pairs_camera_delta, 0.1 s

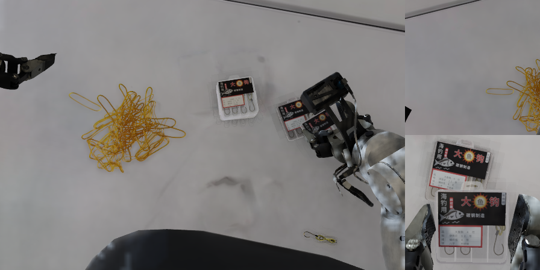R 213 -20 1013, -33 -32 89, 85 -51 13, 70. L -279 -145 855, 37 -60 71, 90 43 -10, 120. Camera 1032, 0 -23 -97

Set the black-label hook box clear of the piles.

R: position x=+27 y=+18 z=-3 rotation rx=-0.1 ry=-1.5 rz=-8.4 grip=-11
